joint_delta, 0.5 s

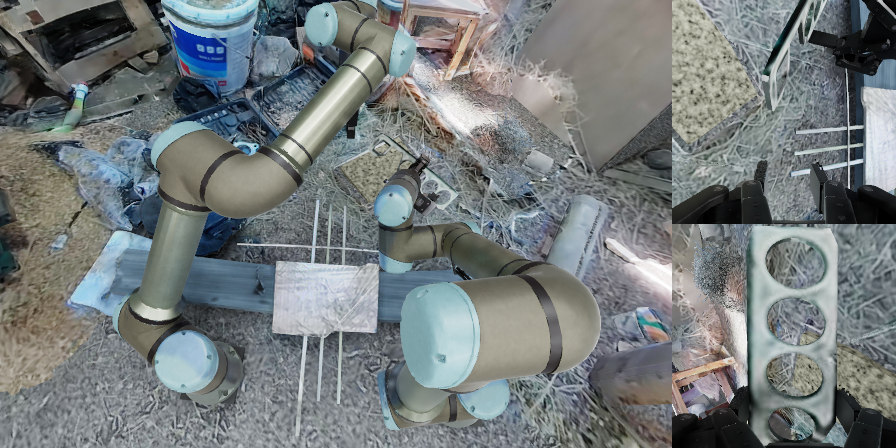R joints 101 -84 134 -189 -113 -50, 532 -172 205, 75 -25 -61, -44 51 -74, 72. L joints 57 -49 38 -59 -104 -122, 597 2 278, -43 -1 -90, -90 -4 43, 37. Camera -93 -7 1045, 47 3 -88, 8 -100 1

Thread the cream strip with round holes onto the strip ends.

R561623486243575206460
